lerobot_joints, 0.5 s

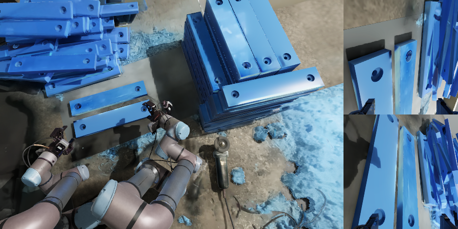R joints 40 -107 154 -147 -34 33, 444 -184 149, 70 46 -55, 62 0 79, 88. L joints 93 -85 151 -207 -117 93, 444 248 150, 72 -42 -56, 62 0 79, 88. Camera 58 -217 1265, 27 -8 -96, -30 -95 0
{"right_j1.pos": 40.5, "right_j2.pos": -107.4, "right_j3.pos": 153.8, "right_j4.pos": -146.9, "right_j5.pos": -33.7, "right_j6.pos": 33.0, "right_grip.pos": 100, "left_j1.pos": 93.1, "left_j2.pos": -85.1, "left_j3.pos": 150.6, "left_j4.pos": -206.6, "left_j5.pos": -116.8, "left_j6.pos": 92.9, "left_grip.pos": 100}

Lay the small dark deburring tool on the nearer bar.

{"right_j1.pos": 40.1, "right_j2.pos": -111.0, "right_j3.pos": 152.7, "right_j4.pos": -141.7, "right_j5.pos": -33.7, "right_j6.pos": 32.5, "right_grip.pos": 100, "left_j1.pos": 93.1, "left_j2.pos": -88.5, "left_j3.pos": 150.2, "left_j4.pos": -202.7, "left_j5.pos": -116.8, "left_j6.pos": 93.0, "left_grip.pos": 100}
